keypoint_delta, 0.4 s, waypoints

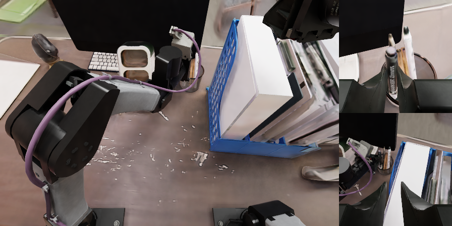R 172 152 262, -17 34 93, 98 0 18, 20. L 63 443 447, 42 20 89, 91 -5 -42, 13. Camera 557, 0 88 48, 100 0 0

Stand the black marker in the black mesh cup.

R500500500495500499504500501 L499501500488503506512501495
